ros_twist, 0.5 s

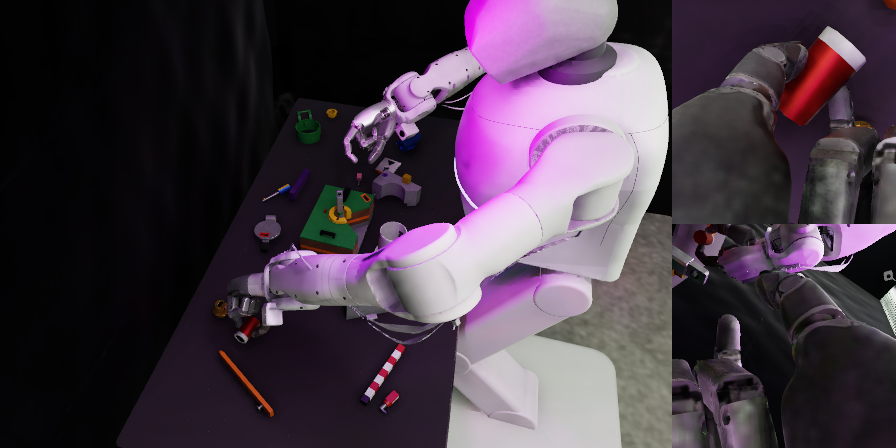R 383 -65 197, -7 88 -46, -97 4 22, 26, tips -48 -76 200, -46 -109 198, -28 -77 98, -6 -78 91, 12 -85 82. L 548 339 32, 20 47 -86, 95 -31 5, 26, tips -47 79 196, -46 115 196, -26 79 99, -6 81 93, 13 87 83. Camera 227 890 994, 16 -67 -72, -97 -22 0

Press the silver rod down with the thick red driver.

right_twist: {linear: {x: 0.000, y: 0.000, z: 0.000}, angular: {x: 0.00, y: 0.00, z: 0.00}}
right_gripper: {position: 0.028}
right_thumb: {thumb_x: 0.000, thumb_y: 0.000, thumb_z: 0.000}
right_index: {index_x: 0.000, index_y: 0.000, index_z: 0.000}
right_middle: {middle_x: 0.000, middle_y: 0.000, middle_z: 0.000}
right_ring: {ring_x: 0.000, ring_y: 0.000, ring_z: 0.000}
right_little: {little_x: 0.000, little_y: 0.000, little_z: 0.000}
left_twist: {linear: {x: 0.002, y: -0.002, z: -0.019}, angular: {x: 0.00, y: 0.00, z: 0.00}}
left_gripper: {position: 0.000}
left_thumb: {thumb_x: 0.000, thumb_y: 0.000, thumb_z: 0.000}
left_index: {index_x: 0.000, index_y: 0.000, index_z: 0.000}
left_middle: {middle_x: 0.000, middle_y: 0.000, middle_z: 0.000}
left_ring: {ring_x: 0.000, ring_y: 0.000, ring_z: 0.000}
left_little: {little_x: 0.000, little_y: 0.000, little_z: 0.000}
